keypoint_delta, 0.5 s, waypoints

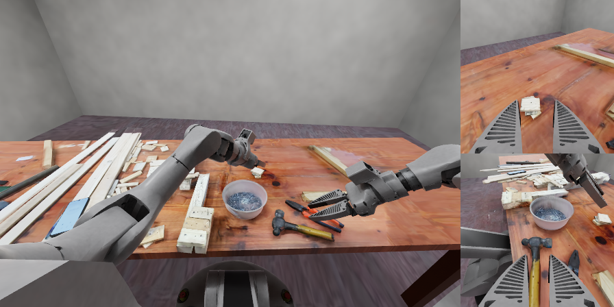R 274 475 415, -70 69 20, 27 0 96, 41. L 119 468 685, 46 62 64, 81 0 -58, 67. Base. Camera 580, 0 53 85, 100 -1 0

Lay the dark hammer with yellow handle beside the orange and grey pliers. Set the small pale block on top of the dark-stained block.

done
